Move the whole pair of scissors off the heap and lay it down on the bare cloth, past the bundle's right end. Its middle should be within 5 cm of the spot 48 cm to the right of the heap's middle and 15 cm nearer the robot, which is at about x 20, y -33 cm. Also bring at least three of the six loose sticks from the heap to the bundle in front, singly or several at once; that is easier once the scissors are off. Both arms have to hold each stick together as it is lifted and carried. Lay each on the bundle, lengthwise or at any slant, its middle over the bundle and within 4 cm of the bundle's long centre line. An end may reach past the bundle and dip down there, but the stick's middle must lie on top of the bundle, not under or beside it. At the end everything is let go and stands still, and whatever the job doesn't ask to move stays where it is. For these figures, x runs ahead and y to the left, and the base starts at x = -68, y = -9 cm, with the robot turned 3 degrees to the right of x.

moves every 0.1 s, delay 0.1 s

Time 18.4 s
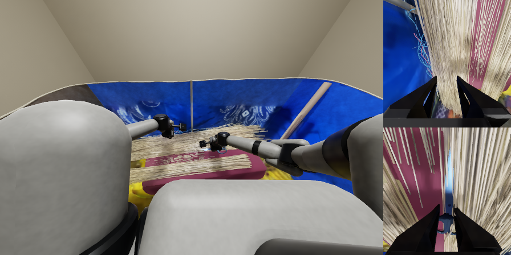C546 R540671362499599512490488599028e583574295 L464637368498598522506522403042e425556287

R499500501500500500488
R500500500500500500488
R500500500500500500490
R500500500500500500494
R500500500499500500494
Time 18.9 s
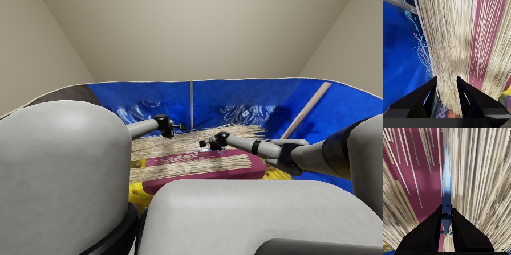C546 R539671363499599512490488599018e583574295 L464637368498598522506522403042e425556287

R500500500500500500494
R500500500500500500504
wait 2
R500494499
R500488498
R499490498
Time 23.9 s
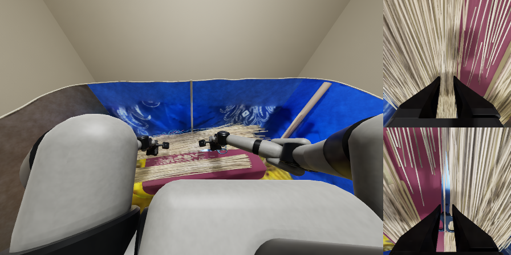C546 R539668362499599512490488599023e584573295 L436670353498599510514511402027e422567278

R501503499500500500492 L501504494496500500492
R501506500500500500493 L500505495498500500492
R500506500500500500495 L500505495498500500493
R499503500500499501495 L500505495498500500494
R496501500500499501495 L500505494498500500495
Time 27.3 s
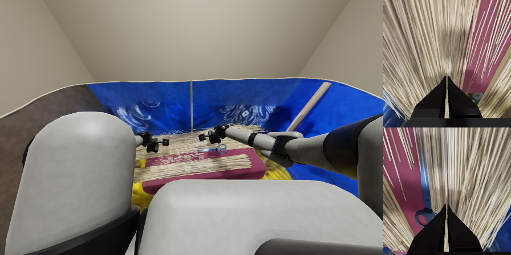C546 R538665373498599511484489598002e578571300 L435669356499600503518503402002e425567282

L500496508
L500496507
L500496507
L499496507
L500496506
L499497505
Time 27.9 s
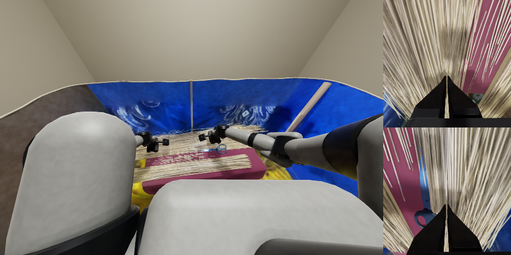C546 R538666373498599511484488598002e578571300 L435669356499600503518503402002e426568282

L500498504
L500498503
hold
hold
R499501500500500500509 L500500501500499500514
R500502500500500499509 L500500501500499500506
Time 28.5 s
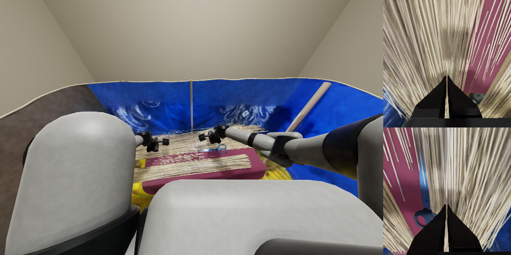C546 R538666373498599511484488598003e578571300 L435669357499600504518504402004e426568282

R500495500500500500507 L500502499
R501488500 L498503498
R502485490500501500509 L498503498
R509488482500503498509 L499502499
R512494486499502498505
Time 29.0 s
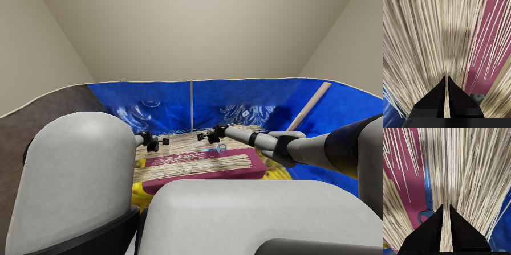C546 R535662372496599512484487598013e580570300 L435669357499600504518504402005e426568282

R511500488499502499510
R508502487500503499510
R506503485499502499506
R505504487
R507504491
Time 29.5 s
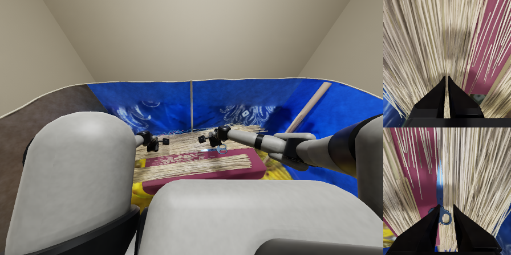C546 R537661365498599512486488598027e585569297 L435669357499600504519504402005e426568282

R506506495500502499500
R505508496
R503509497
R504509498
R503506499
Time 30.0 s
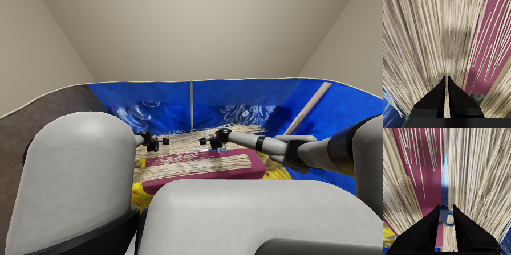C546 R539664362499599510488489599027e586570296 L435669357499600504519504402005e426568282

R500502500
hold
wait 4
R502505501
R502508500
R502509499
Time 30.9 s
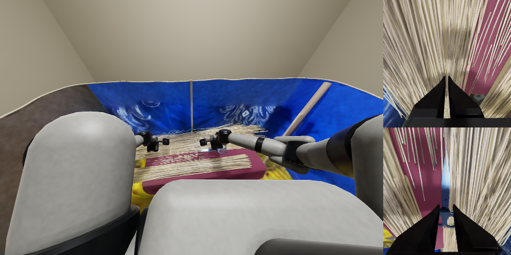C546 R540666362499599511488489599027e586571296 L435669357499600504519504402005e426568282

R499508499
R499507500
R499507499
R499507499
R499503500500500500494
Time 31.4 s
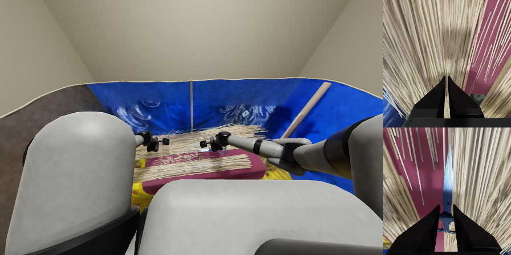C546 R541670362499599511488489599027e584573295 L435669357499600504519504402005e426568282

R499500501500500500494
R499499500500500500488
R499499501500500500488
R499500500500500500490
R499499501500500500494
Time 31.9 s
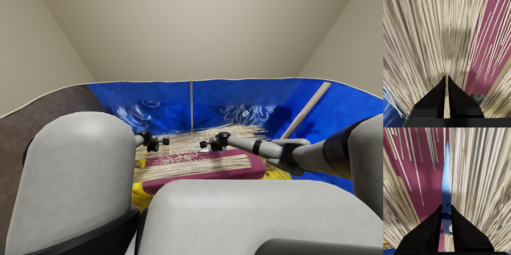C546 R541671362499599511488489599018e584574295 L435669357499600504519504402005e426568282

R499499500500500500494
R500500500500500500494
R500500501500500500504
R500500500
hold
R500493498
R502487497
R514479492
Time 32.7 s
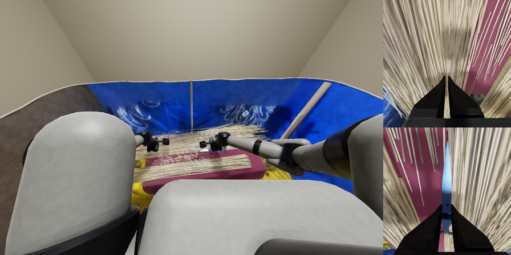C546 R539670361498599511488489599018e585573295 L435669357499600504519504402005e426568282

R532474490
R544479490499506498500
R545486491499509498500
R531493492499507499500
R530497493499511500500
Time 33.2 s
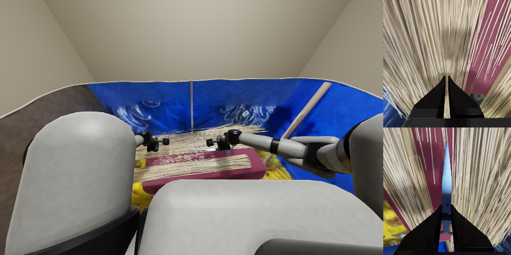C546 R551660356499600510493490599018e596566291 L435669357499600504519504402005e426568282

R533500492499517501500
R538502490499520500500
R541505487498520500500
R538504487498520500500
R538503488498520500500
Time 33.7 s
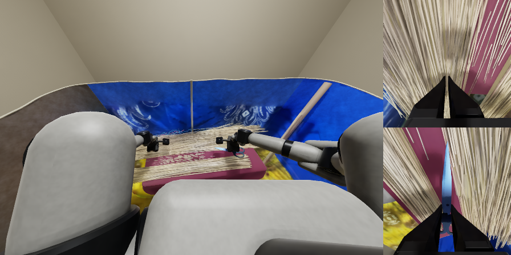C546 R567660354500600508523492597018e602565285 L435669357499600504519504402005e426568282

R537503488498520500500
R538504487498520500500
R538504487497520500500
R537503487497520500500
R537503487498520500500
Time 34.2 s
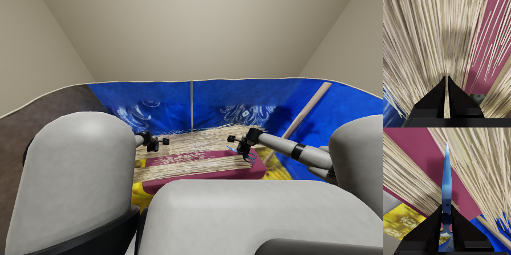C546 R584660350500600505555496583018e607567280 L435669357499600504519504402005e426568282

R539504486498519500500
R538505485497519500500
R537504486497520500500
R537504487497519500500
R533504487498517500500
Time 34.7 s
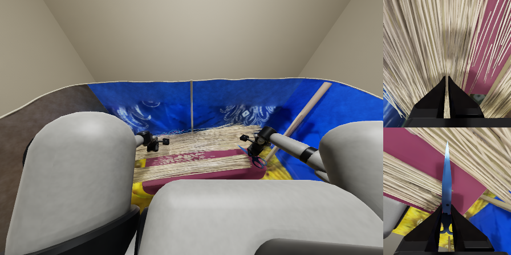C546 R600661346499600502580499560018e609569275 L435669357499600504519504402005e426568282

R524504489498512499500
R515510491498507499500
R510513494499505500500
R508513496499504500500
R504511498500503500500
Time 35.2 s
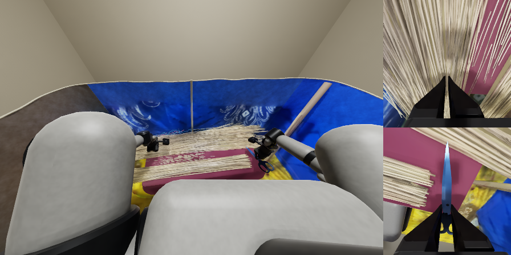C546 R611665342501600500589500545018e609571273 L435669357499600504519504402005e426568282

R503506500
R502505501
R502506500
R501507500
R501508500
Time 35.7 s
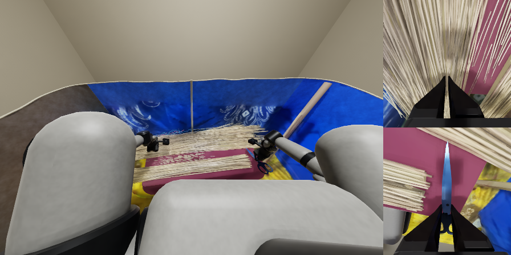C546 R611668342500600500590500543018e608574274 L435669357499600504519504402005e426568282

R501507500
R501504499
hold
hold
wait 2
R501500499500500500517
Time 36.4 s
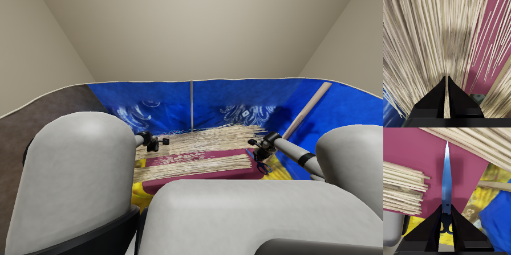C546 R611670342500600500590500543018e607574274 L435669357499600504519504402005e426568282

R501498500500500500517
R499489500500499500512
R497479501
R490475505501492499500
R483477509502486498500
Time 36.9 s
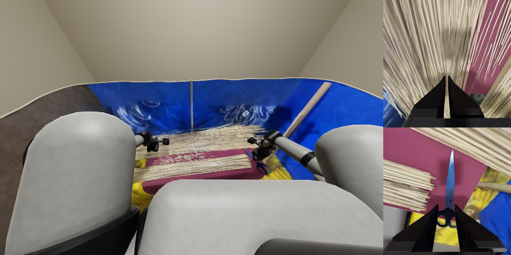C546 R609666342500600501589500546033e609573273 L435669357499600504519504402005e426568282

R475478513503482498500
R472479517504481498500
R484486512503489499500
R482492512502490499500
R476497513502487498500
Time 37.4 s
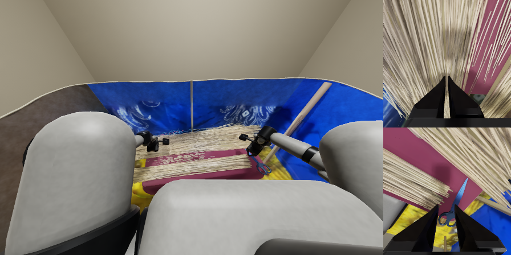C546 R598659347501600505575495566033e610567275 L435669357499600504519504402005e426568282

R474497513502488500500
R470496515503488501500
R470496516503486499500
R471498514502488500500
R470497515502488500500
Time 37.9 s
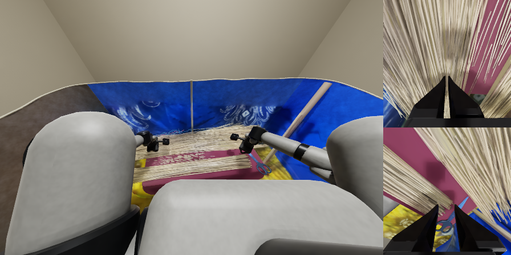C546 R585658353503599510557490582033e607567279 L435669357499600504519504402005e426568282

R470497516503486498500
R472497514503488499500
R470497515502487500500
R470498516502486499500
R472497514502488500500
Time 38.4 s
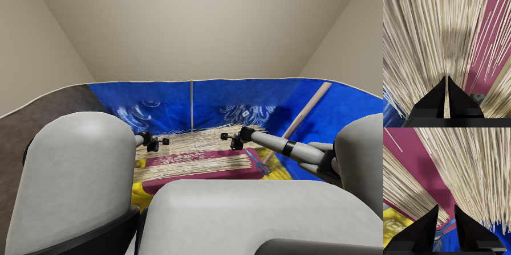C546 R572658359503599515536485592033e602567285 L435669357499600504519504402005e426568282

R469496515503487500500
R471498516503486498500
R473498513502488499500
R469496513502487500500
R469497515502486499500
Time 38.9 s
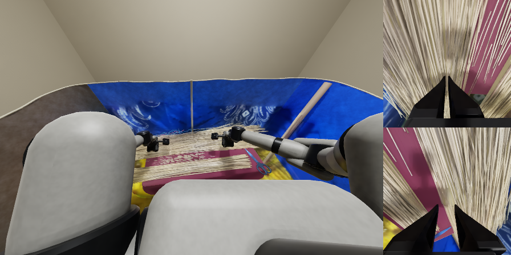C546 R558658365500598520516481597033e597568290 L435669357499600504519504402005e426568282

R472498513501488499500
R470497514502488499500
R472497514502487498500
R472498512502488499500
R478503509502491500500
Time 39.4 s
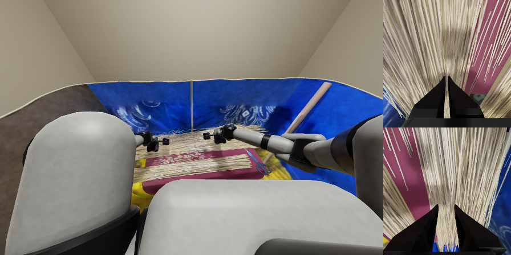C546 R544658372497597524491476597033e589568296 L435669357499600504519504402005e426568282

R487509506501494499500
R493512503500496499500
R492508503
R494508501
R497508501
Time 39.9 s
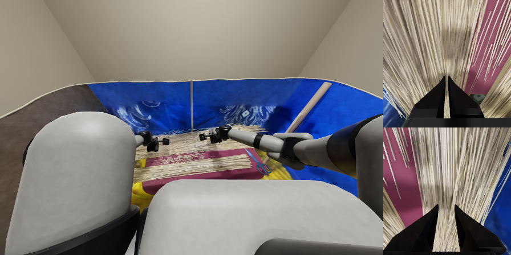C546 R538661375496597524482475595033e583570298 L435669357499600504519504402005e426568282

R500507501
R500507501
R499507501
R498506500
R498503500
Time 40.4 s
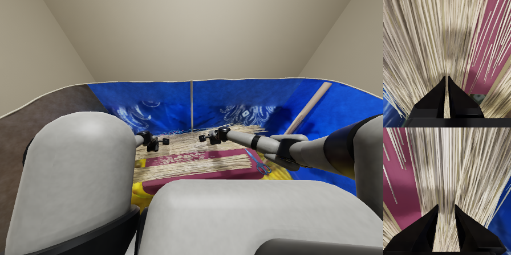C546 R538665375496597524482475595033e582572298 L435669357499600504519504402005e426568282

hold
hold
R500499502
hold
hold
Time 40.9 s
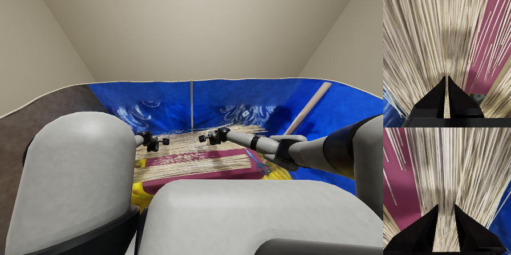C546 R538665375496597524483475595033e581572298 L435669357499600504519504402005e426568282

hold
R500501500500499500495 L500502499
R500503500500499500495 L500504498
R501503500500500500492 L500503499500500500495
R500502500500500500492 L500502499500500500495
R499500499500500500492 L500503498
R499500499500500500492 L500503498
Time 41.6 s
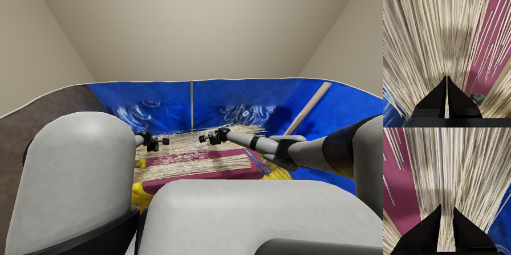C546 R538666375496597525482475595020e581572298 L435669358499600505519505402002e426568282

R500501499500500500492 L500502498
R500501499499500500494 L500502498500500500506
R500501498499500500495 L500502498
R499500499500500500495 L500502498
R500501499500500500495 L500502498
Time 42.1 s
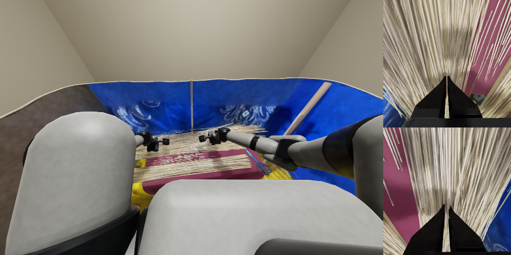C546 R538666376496597525482474595005e581572298 L435669358499600505519505402002e426568282

L500502498
L500502498
L500502498
R500501499500500500506 L500502498
L500502498
L500502498
L500502499
L500502498
L500502498
L500502499
L500502499
R500494498 L500495498
R500487498 L500488498
R497484488 L498480487
R498484477 L498476477
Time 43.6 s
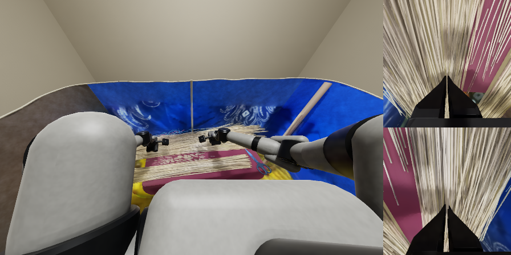C546 R537664373496597526483474595003e583572297 L435668356498600504518504402002e424566281

R499488481 L498480482
R504496477 L499488479
R505498470 L503492472
R504500462 L505493466
R506503462 L505496466
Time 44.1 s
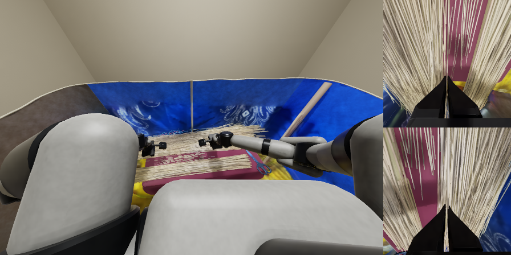C546 R536659363495596526482473595003e591569293 L434661344498600504518505402002e417558274

R507503463 L506498466
R507503463 L506499467
R505503472 L504498476501501499500
R504504477499501500500 L504500480
R505504480 L503501483
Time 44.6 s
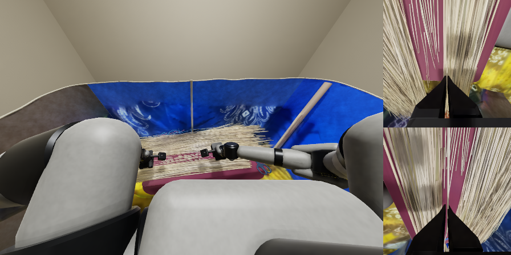C546 R539660345495597525482474595003e598567286 L436662327498600503518504402002e412552267

R504506479 L504503483
R505507482 L504503485
R504504487 L503501488
R502501492 L503499492
R501503496 L503501497
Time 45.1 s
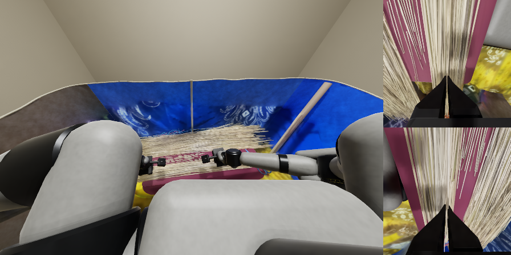C546 R540662336495597525483474595003e601568283 L437664319499600504517505402002e411550264

R501506498 L502504499
R502508498 L501506500
R503509499 L504507501
R503509500 L502506501
R501505502 L501502503
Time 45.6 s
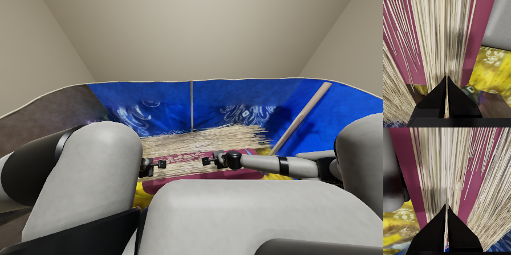C546 R541665334495597524483475595003e601569282 L438667316499600503518504402002e411552264

R501501504 L501499505
R501500505 L501498505
R501500505 L501498505
R501499503 L501498505
R501499502 L501498505
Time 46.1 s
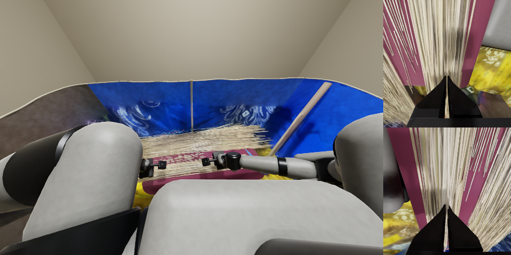C546 R541666334495597524483475595003e600570282 L438668316499600503518504402002e411553264

R501499502 L501498505
R501499502 L501498503
L501498503
L500499502
L500499502
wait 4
R500499500500500500514 L500499500500500500514
R500499499499500500510 L500498500500500500511
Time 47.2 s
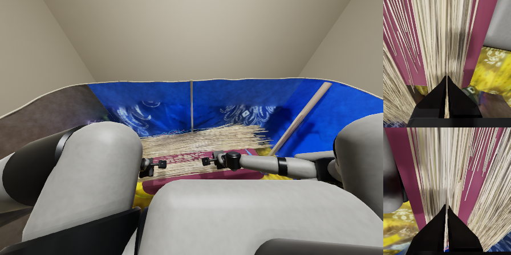C546 R541666334496597525483475595005e601570282 L438667317499600505518505402004e411553264

R501492504499500500510 L499493502499500501512
R502485509 L500488503498500500505
R505485523501500500523 L498489514498500500528
R511490533501501500521 L494494522498499501526
R515493538501501499511 L496497527499499501515
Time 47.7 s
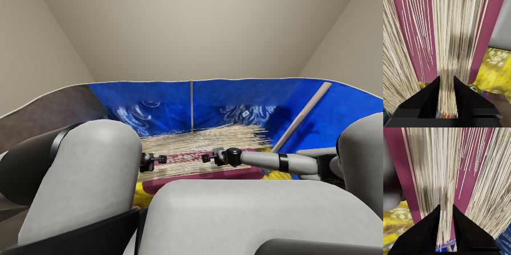C546 R542662339495597525482475595030e601568284 L438662324499600506517506402035e412551265

R512495537501501500505 L500500526500499500507
R507496536501500501505 L500502526501498500505
R509497537 L499503526501497500500
R505497524 L501503514
R504496525501501501500 L501503514500498500500
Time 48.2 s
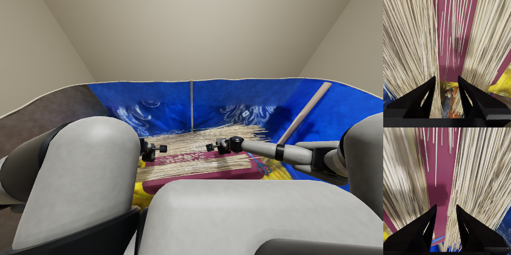C546 R549662357496597526483474595040e598566288 L436661340498599510520510403047e415557270

R505498530502501501500 L499504520501497501500
R511498537 L498504527503497501500
R506498523 L501503516
R502497524 L501505513500498500500
R504498528502500501500 L500506517500497500500
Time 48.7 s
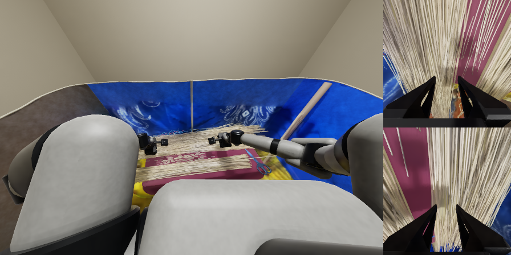C546 R553662369496596527484473595040e595567291 L435661352496599515524516404047e418562275

R508497530 L500504520501497500500
R505497524 L502503516501498500500
R499497514 L502505505
R498502509 L501510499
R499506508 L500513498
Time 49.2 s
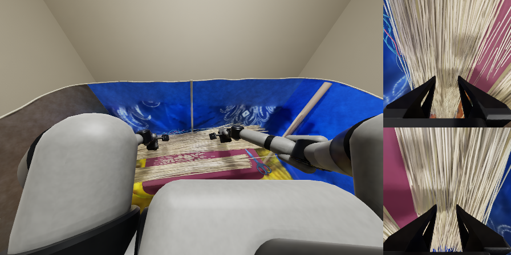C546 R555662379496596529485471594040e590569295 L435661361494598519527520406047e422566279

R501508508 L500513499499499499500
R499505505 L502511497
R497505500 L501510494
R497505498 L500511493
R499506498 L500510494
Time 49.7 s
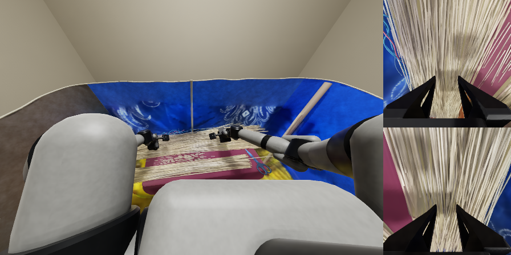C546 R556665381496596529484471594040e587570296 L435663363495598519527520406047e424568280

R499507497 L501510494
R499506498 L501509494
R498503499 L500508493
R498502499 L500506494
R498502499 L500506494
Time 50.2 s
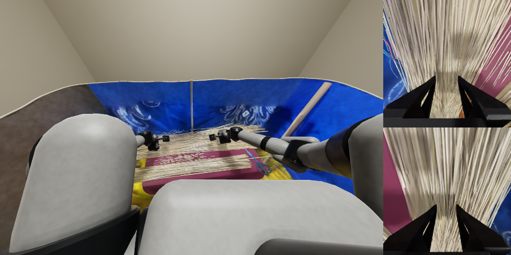C546 R556667380496596529484471594040e587571296 L435665363495598519528520406047e425569280

R498502499 L500505494
R498502499 L500505494
R498502499 L499504494
R498502499 L499503496
R498502499 L500502498
R498502499 L500501498
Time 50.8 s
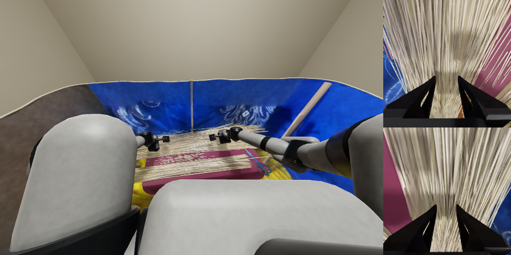C546 R556667380496596529484471594040e587571296 L435666362495598519528519406047e425569280

R498502499
R498502499
R498503498
R498504497
R499503497501501501495
R499503498501501501495
R498504497500500500492
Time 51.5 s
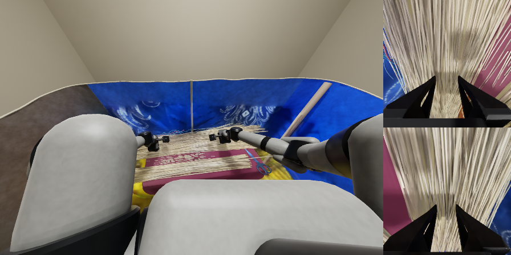C546 R556667381496595530484469594037e587571296 L435666362495598518528519406047e425569280

R499504496499500500492
R499504496499501500492
R500504496499501500492
R500503497499500500492
R500503497499500500492
